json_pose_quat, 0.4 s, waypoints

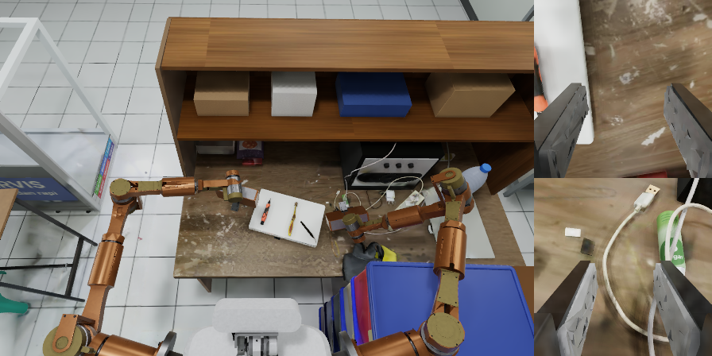R 547 -355 65, 70 -2 -71, 16 -97 18, 24. L 533 76 149, 9 -3 -100, 29 96 0, 34. Camera -6 -6 1338, 48 -2 -88, -1 -100 2
{"right": {"position": [0.547, -0.355, 0.065], "rotation": [0.054, 0.919, 0.109, 0.376], "gripper": 0.024}, "left": {"position": [0.533, 0.076, 0.149], "rotation": [0.048, 0.148, 0.988, -0.007], "gripper": 0.034}}

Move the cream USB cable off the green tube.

{"right": {"position": [0.522, -0.412, 0.063], "rotation": [-0.030, 0.916, 0.076, 0.392]}, "left": {"position": [0.531, 0.076, 0.146], "rotation": [0.045, 0.149, 0.988, -0.008], "gripper": 0.032}}
